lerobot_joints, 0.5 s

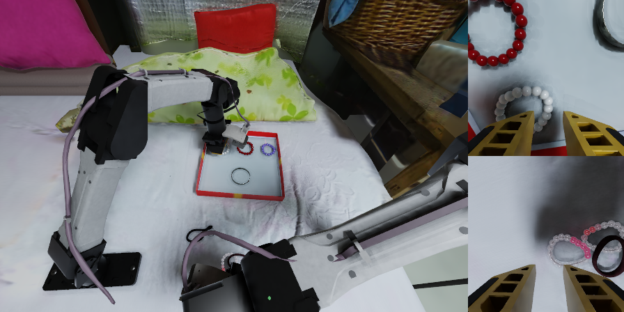R joints 105 93 58 -46 4 30, -70 -11 50, 2 17 -99, 97 -26 -3, 25. L joints -38 133 112 -66 8 71, 350 6 38, -4 -13 -99, -94 33 -1, 25. Camera -86 4 542, 62 -6 -78, -6 -100 4
{"right_j1.pos": 104.6, "right_j2.pos": 92.6, "right_j3.pos": 58.0, "right_j4.pos": -46.0, "right_j5.pos": 3.8, "right_j6.pos": 29.8, "right_grip.pos": 27, "left_j1.pos": -38.4, "left_j2.pos": 132.7, "left_j3.pos": 111.8, "left_j4.pos": -66.1, "left_j5.pos": 7.9, "left_j6.pos": 70.7, "left_grip.pos": 27}

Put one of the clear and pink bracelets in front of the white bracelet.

{"right_j1.pos": 104.5, "right_j2.pos": 101.1, "right_j3.pos": 57.1, "right_j4.pos": -41.2, "right_j5.pos": 4.1, "right_j6.pos": 31.3, "right_grip.pos": 28, "left_j1.pos": -33.8, "left_j2.pos": 119.6, "left_j3.pos": 101.2, "left_j4.pos": -71.6, "left_j5.pos": 10.0, "left_j6.pos": 69.1, "left_grip.pos": 28}
